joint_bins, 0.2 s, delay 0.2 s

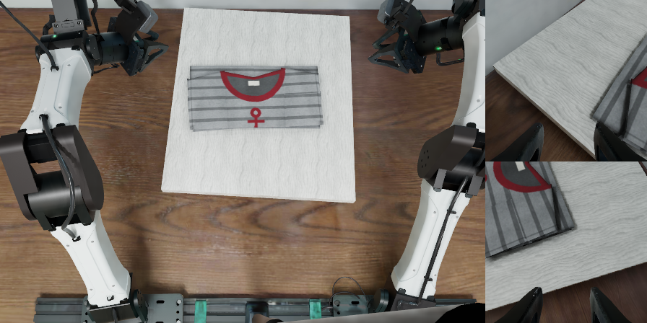R joints -12 143 152 -94 -45 -78, 496 -235 209, 21 67 -72, 93 -35 -6, 33. L joints 8 123 102 -34 49 46, 532 211 183, 50 -68 -54, -80 -60 2, 34. Camera 23 38 904, 33 -1 -95, 0 -100 1

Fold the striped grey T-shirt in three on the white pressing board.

done
